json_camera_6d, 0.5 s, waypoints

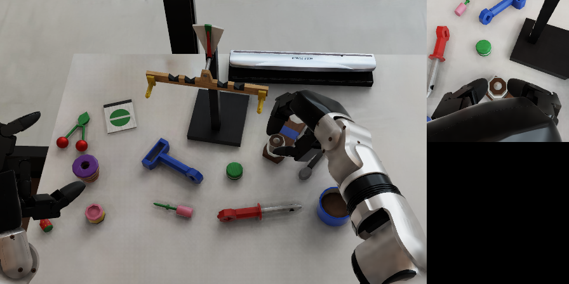R 101 0 777, -59 51 62, -19 -84 50, 25, tips -13 62 125, -14 95 123, -48 37 56. L -206 14 651, 80 -51 31, -41 -85 -34, 96, tips 34 31 120, 33 143 126, 51 43 48. Camera 708, -4 -50 -87
{"right": {"position": [0.101, 0.000, 0.777], "rotation": [-0.781, -0.178, -0.598, -0.193, -0.843, 0.502], "gripper": 0.025, "thumb": [-0.013, 0.062, 0.125], "index": [-0.014, 0.095, 0.123], "middle": [-0.048, 0.037, 0.056]}, "left": {"position": [-0.206, 0.014, 0.651], "rotation": [-0.434, -0.150, 0.888, -0.409, -0.846, -0.342], "gripper": 0.096, "thumb": [0.034, 0.031, 0.120], "index": [0.033, 0.143, 0.126], "middle": [0.051, 0.043, 0.048]}}

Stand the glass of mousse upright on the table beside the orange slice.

{"right": {"position": [0.142, -0.026, 0.742], "rotation": [-0.794, -0.248, -0.554, -0.087, -0.857, 0.508], "gripper": 0.006, "thumb": [-0.013, 0.062, 0.125], "index": [-0.014, 0.096, 0.123], "middle": [-0.048, 0.037, 0.056]}, "left": {"position": [-0.206, 0.013, 0.651], "rotation": [-0.434, -0.150, 0.888, -0.409, -0.846, -0.342], "gripper": 0.096, "thumb": [0.034, 0.031, 0.120], "index": [0.033, 0.143, 0.126], "middle": [0.051, 0.043, 0.048]}}
